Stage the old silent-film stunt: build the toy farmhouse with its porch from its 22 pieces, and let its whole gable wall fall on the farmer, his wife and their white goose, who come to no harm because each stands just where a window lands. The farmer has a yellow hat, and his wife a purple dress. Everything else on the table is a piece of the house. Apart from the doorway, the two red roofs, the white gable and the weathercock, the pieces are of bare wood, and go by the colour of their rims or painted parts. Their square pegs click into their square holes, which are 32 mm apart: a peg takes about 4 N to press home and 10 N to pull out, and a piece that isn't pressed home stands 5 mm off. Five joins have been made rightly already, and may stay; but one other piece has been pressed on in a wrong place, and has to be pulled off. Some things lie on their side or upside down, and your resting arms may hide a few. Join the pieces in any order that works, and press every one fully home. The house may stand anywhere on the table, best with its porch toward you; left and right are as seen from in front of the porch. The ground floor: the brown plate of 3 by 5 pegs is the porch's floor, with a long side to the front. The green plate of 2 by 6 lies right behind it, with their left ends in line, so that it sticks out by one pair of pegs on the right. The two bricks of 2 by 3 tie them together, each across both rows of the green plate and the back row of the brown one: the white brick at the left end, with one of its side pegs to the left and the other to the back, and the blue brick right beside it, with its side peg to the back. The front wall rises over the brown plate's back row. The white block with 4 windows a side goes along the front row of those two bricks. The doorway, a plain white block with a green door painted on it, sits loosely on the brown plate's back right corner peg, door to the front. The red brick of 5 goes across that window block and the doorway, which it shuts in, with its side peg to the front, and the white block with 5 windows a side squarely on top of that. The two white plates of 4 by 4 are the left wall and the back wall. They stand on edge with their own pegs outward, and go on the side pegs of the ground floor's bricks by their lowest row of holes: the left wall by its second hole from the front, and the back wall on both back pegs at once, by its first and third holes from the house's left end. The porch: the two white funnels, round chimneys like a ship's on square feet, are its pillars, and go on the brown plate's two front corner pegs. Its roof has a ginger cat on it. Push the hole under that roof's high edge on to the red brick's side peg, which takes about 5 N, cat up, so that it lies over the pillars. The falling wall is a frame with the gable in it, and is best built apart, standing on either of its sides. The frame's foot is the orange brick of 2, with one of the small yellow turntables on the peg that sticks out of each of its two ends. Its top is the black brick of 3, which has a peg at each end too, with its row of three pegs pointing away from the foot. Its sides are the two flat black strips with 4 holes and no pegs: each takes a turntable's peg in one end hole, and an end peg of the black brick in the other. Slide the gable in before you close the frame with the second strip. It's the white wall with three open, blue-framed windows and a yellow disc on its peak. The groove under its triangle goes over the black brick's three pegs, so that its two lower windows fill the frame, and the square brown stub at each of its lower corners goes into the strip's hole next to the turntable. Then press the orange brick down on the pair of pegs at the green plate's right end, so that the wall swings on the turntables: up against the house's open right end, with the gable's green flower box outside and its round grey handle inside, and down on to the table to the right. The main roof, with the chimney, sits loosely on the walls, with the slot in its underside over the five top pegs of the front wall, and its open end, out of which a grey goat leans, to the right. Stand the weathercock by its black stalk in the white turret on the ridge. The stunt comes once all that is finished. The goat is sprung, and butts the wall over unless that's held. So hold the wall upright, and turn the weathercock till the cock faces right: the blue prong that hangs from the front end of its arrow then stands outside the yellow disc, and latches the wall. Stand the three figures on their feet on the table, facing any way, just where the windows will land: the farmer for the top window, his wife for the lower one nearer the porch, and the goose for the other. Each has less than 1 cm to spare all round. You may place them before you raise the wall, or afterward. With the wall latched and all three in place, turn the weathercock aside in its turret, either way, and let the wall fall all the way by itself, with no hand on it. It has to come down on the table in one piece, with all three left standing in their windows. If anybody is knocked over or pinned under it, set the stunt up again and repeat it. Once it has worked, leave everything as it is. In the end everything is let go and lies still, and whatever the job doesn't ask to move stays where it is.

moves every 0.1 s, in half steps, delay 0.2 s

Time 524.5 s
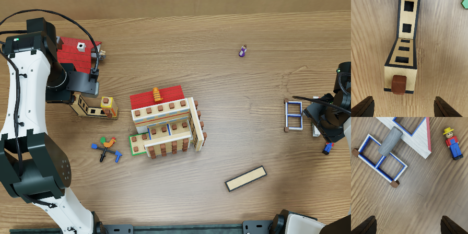C570 R595681313518597518549507413051 L425684331499600503504503400046

R552546572500584506495 L469432435521416496500
R550548567501574503500 L471444436524412495500
R542538550504558500500 L474462433523410492500
R538530540505546498500 L475472435524410490500
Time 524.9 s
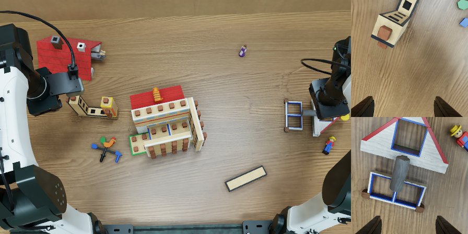C570 R601690325517599505511503401043 L419673321497599511540511409046

R526526511501532498500 L478480432524412488500
R520528493496520500500 L482486434524412488500
R510518491494512500500 L487490434525412487500
R503516493494506500500 L488494434525412487500
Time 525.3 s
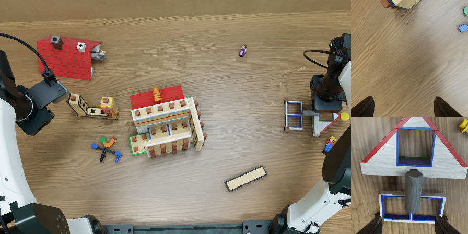C570 R603697330516599501491502400043 L414670310494598520575517436046

R503512493496504498500 L490500435526412485500
R505510493 L492504436526412485500
R507508494 L494510437526414485500
R508504497 L495514439528414484500
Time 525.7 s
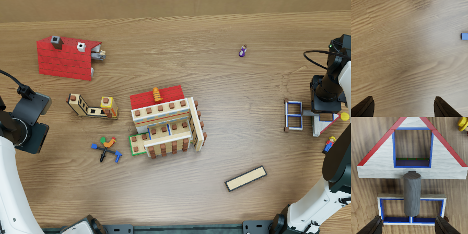C570 R603698330516599500489501401043 L412671299489596527595518476046

R509504495 L496520442528414484500
R507504494 L499524445529416482500
R507504494 L500524452527426483500
R508504497 L500522459525434487500
